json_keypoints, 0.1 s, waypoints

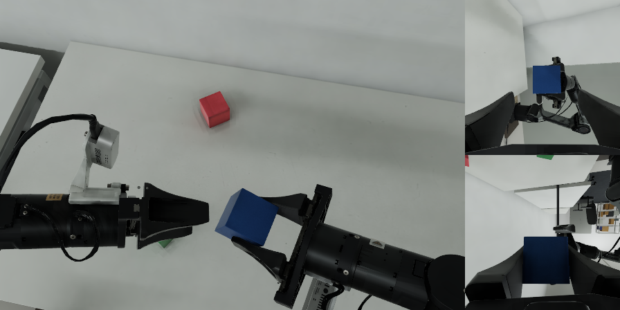R 249 -16 294, 20 95 -24, -98 21 2, 48. L 234 59 313, 27 -92 -27, -4 -30 95, 89. Camera 135 -16 750, 40 8 -91, 20 -98 0
{"right": {"points": [225.1, -130.2, 323.2, 282.7, -23.8, 293.0, 216.2, -9.1, 294.6]}, "left": {"points": [201.5, 169.8, 345.7, 231.5, 43.0, 364.6, 235.7, 75.1, 260.9]}}

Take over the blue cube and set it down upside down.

{"right": {"points": [224.9, -130.5, 323.2, 260.7, -19.2, 293.8, 237.3, -14.1, 294.5]}, "left": {"points": [207.2, 148.6, 341.7, 237.3, 21.7, 360.4, 241.4, 53.9, 256.7]}}
